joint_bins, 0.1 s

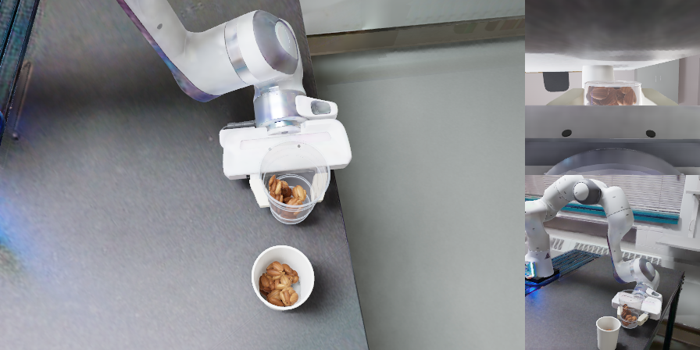R joints 6 55 -5 -98 -79 106 18, 602 -160 50, 2 -97 -25, 100 1 2, 68. Camera 540 -390 580, 4 45 -89, 100 -8 0

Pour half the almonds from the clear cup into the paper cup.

129 129 128 128 127 128 129 208
